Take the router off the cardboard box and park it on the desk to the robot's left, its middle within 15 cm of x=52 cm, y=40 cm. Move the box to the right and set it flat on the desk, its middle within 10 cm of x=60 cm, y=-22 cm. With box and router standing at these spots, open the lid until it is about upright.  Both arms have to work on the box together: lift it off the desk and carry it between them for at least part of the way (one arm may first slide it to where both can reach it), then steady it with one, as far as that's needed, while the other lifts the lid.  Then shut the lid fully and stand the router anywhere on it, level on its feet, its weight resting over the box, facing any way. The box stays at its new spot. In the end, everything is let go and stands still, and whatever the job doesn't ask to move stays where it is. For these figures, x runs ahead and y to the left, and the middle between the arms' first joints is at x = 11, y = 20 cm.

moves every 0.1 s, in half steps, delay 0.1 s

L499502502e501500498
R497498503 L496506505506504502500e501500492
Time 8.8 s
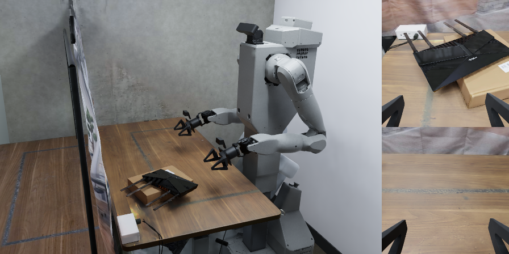C521 R476692740412534467465499593089e628683792 L521690622412533466465503594090e667683685

R497498503 L493514512510508502500e504500484
R497498503 L490520515516510502500e505500476
L488524521518512503500e506500468
L486528527523514502500e506500462
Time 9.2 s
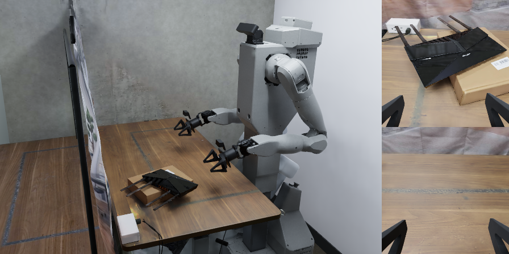C521 R476692740412534467465499593089e628683792 L520694625410535473469494595090e668683683

L484532530528516504500e508500456
L485532529530516505500e506500449
L488532527533516504500e506498443
L490530526537518505500e507496441
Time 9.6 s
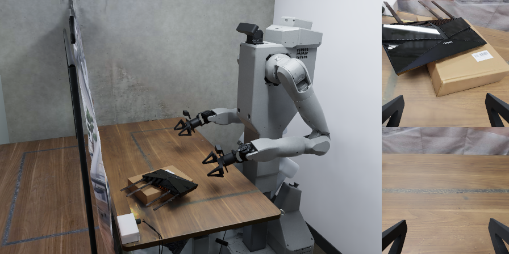C521 R476692740412534467465499593089e628683792 L518701632408537489478473594090e670683675

L492528522539518504500e507496436
L496526516539514504500e506494434
L498522512541512505500e506492432
L500518504543512505500e505488429
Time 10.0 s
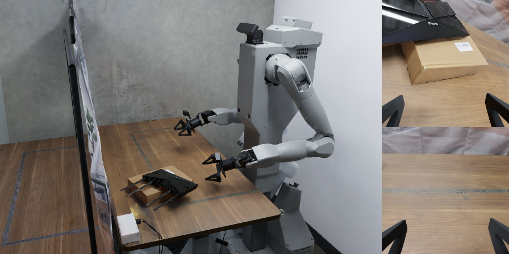C521 R476692740412534467465499593089e628683792 L517707638406534510489445583090e672682664

L502516494542510503500e503488429
L504510484542506503500e503486429
L504506478541504505500e503484429
L505504470541502505500e502482430
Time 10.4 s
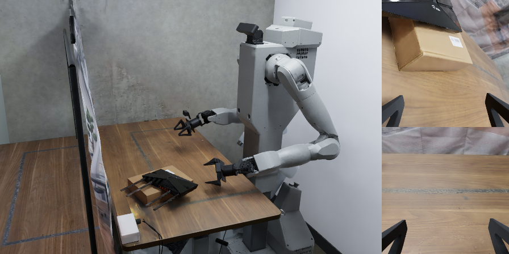C521 R476692740412534467465499593089e628683792 L518711638406525524495421561090e673679652

L505504457539500504500e500480432
L504498448537496503500e499478434
L504496444535494503500e498478437
L503494441533494504500e498478442
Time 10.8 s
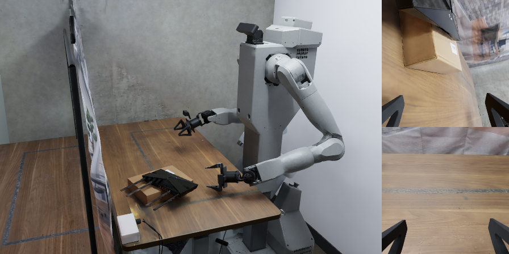C521 R476692740412534467465499593089e628683792 L520712631405515529496406535090e673676640

L502494437528492504500e497478445
L503494435526490503500e497478450
L502490437525490503500e498478454
L502492443520492503500e496480460
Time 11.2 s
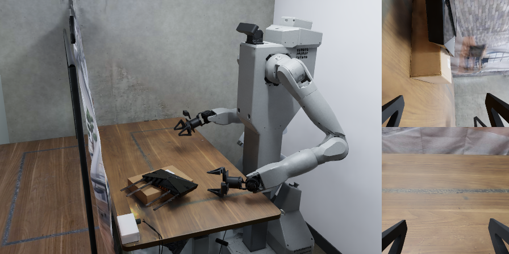C521 R476692740412534467465499593089e628683792 L521711620403507525496401513090e674672631

L500490449516492504500e496484464
L500492455512492502500e496486471
L500492466507494503500e498490478
L498492478e497494486
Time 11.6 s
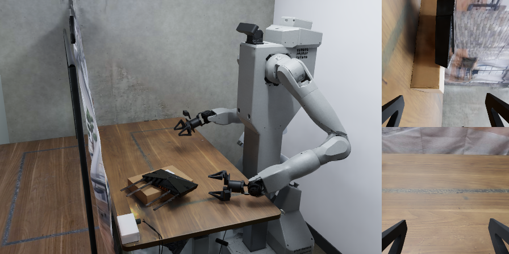C521 R476692740412534467465499593089e628683792 L522711611402503520497400502090e673669625

L495492490e496498492
L496492494
L495492496
L495492496
L495492496
L495492496
L497494497
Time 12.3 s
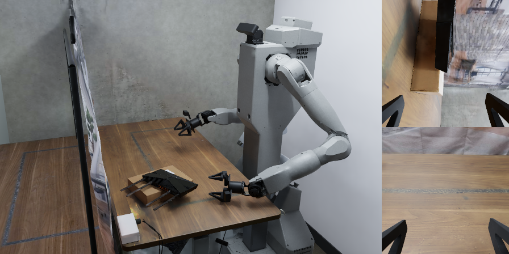C521 R476692740412534467465499593089e628683792 L522710610402503519497400501090e673669624

L499496497
hold
hold
L483506504502500501483
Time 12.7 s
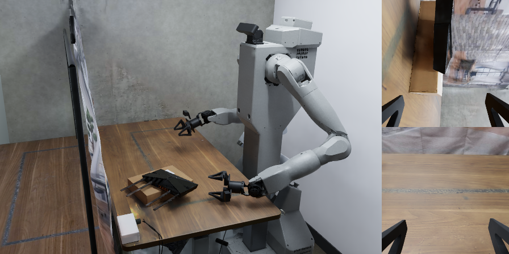C521 R476692740412534467465499593089e628683792 L522710609402503519498400501090e672669624

L467514509502500501483
L442514512502500501491
L428512516
L423504516
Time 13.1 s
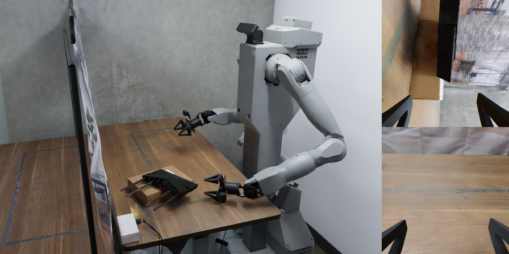C521 R476692740412534467465499593089e628683792 L515712611402502519498400500071e667672624

L425498512
L440494507499500502483
L453496506498500499483
L475500504498500499460
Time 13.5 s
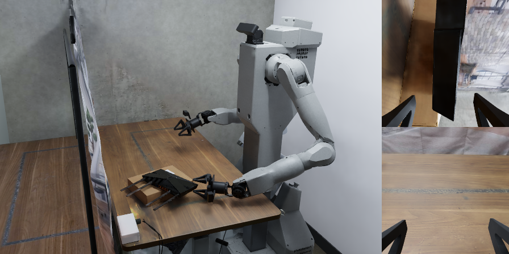C521 R476692740412534467465499593089e628683792 L502712613402501520499400500058e656677626

L490504503500500500460
L499506502500498500460
L500506504501500498476
L500504504501500498476
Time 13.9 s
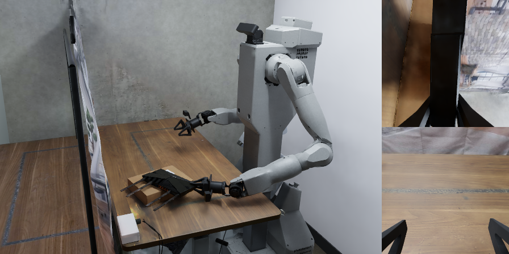C521 R476692740412534467465499593089e628683792 L500712613402501520499400500025e654678626

L500504504500500500476
L503488503
L501470503500500504490
L501452503502500507490
L501438503503500510490
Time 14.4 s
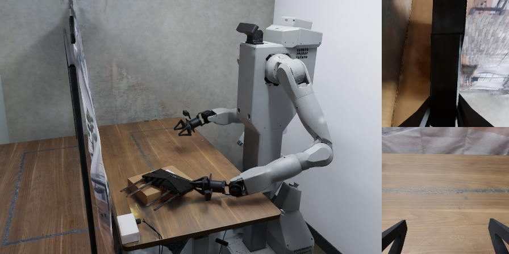C521 R476692740412534467465499593089e628683792 L500711614402502519498400500025e655678626

L500448500503500510490
L499464497501500509490
L498476495500500506490
L496476494502500507490
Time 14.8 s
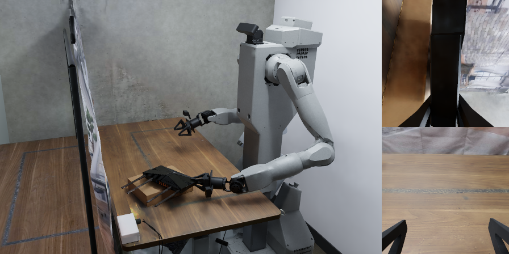C521 R476692740412534467465499593089e628683792 L501707615402501519499400499025e656677627

L496478494502500507490
L496478494502500507490
L498480495500500506490
L497486497
L498490499
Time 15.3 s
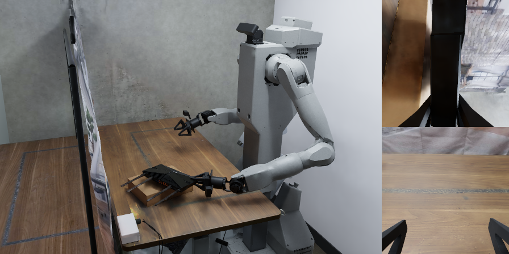C521 R476692740412534467465499593089e628683792 L501706614402499519501400499025e656677627

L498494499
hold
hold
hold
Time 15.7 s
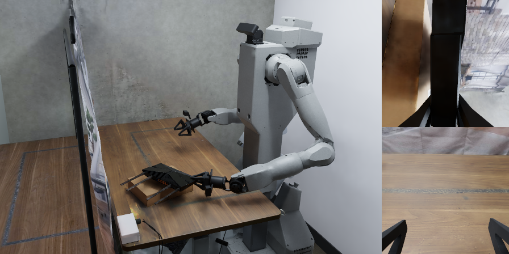C521 R476692740412534467465499593089e628683792 L500705614402498519502400499025e657677626

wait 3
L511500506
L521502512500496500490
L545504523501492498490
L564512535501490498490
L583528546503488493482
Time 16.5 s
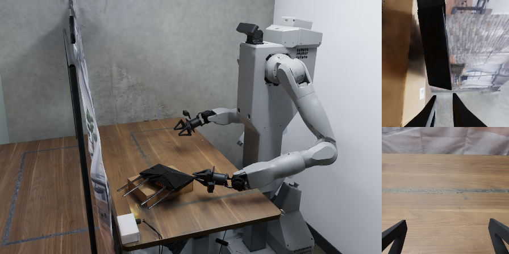C521 R476692740412534467465499593089e628683792 L504699616402493516507400500009e661676628

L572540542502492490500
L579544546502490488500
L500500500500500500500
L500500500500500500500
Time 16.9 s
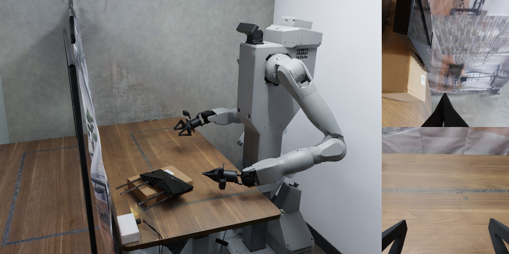C521 R476692740412534467465499593089e628683792 L516700622401493510507400499000e672674633

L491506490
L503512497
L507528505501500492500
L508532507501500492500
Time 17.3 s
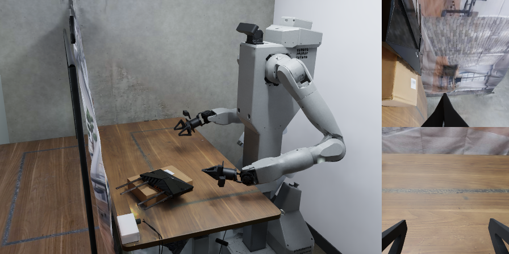C521 R476692740412534467465499593089e628683792 L514695620401489510511401500000e671674633

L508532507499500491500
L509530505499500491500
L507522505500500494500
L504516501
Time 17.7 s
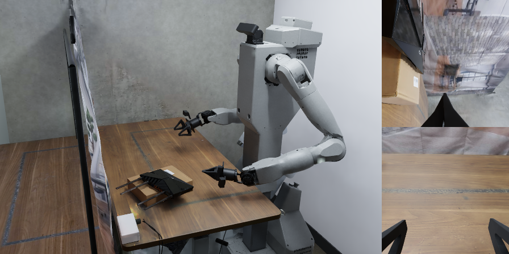C521 R476692740412534467465499593089e628683792 L514697621401490510510400500000e672674633

L502508501
hold
hold
hold
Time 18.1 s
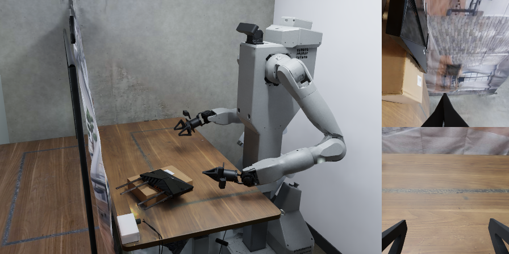C521 R476692740412534467465499593089e628683792 L515699621401492510508400500000e672674633

L500506489501504498537
L500512478500508496537
L498520454498514493540
L495522438498518493524
L492520429498518493526
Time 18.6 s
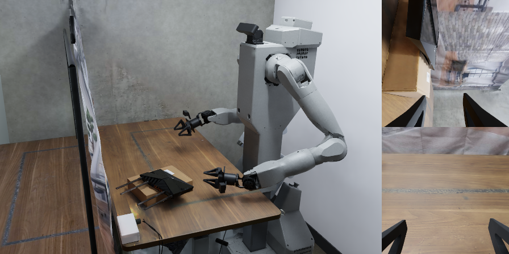C521 R476692740412534467465499593089e628683792 L516704618402497517503400499045e671672629

L492518429498518493518
L494510447498514495514
L494504459497508497507
L496498483
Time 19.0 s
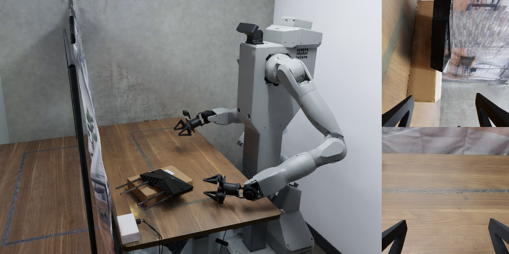C521 R476692740412534467465499593089e628683792 L516709604404503527497400501070e666669619

L496496499
L497496503
L497494501
L496492500
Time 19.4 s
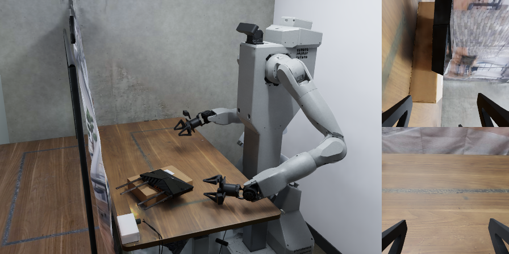C521 R476692740412534467465499593089e628683792 L516709604404504528496400502072e665668617

L496494500
L498496499
hold
hold
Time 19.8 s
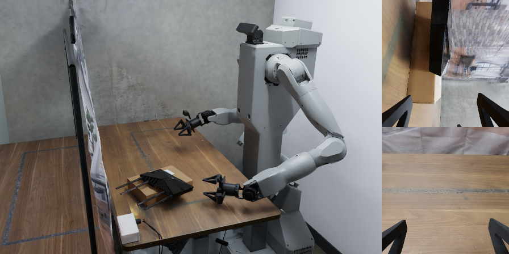C521 R476692740412534467465499593089e628683792 L515708604404503528497400501072e664668617

hold
L485512507
L470524512
L446526518
L431518519
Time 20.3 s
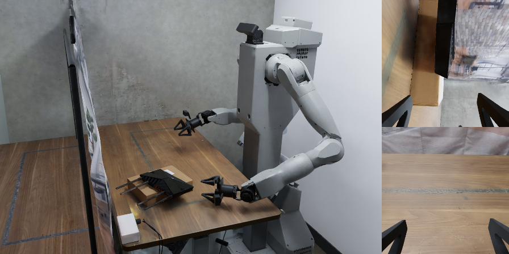C521 R476692740412534467465499593089e628683792 L512712606404504529496400501072e661671618

L423504516
L424494514
L438492511499500502483
L451496512499500502483
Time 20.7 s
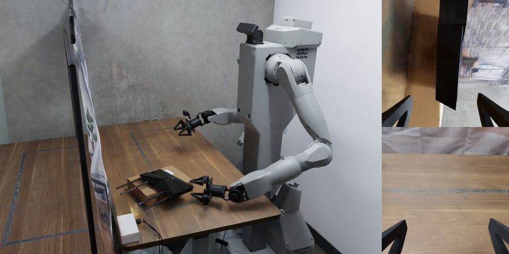C521 R476692740412534467465499593089e628683792 L499713610404502529498400500068e650676621

L474502505500500500460
L491504501498498499460
L499504497498498499460
L501504498498500499475
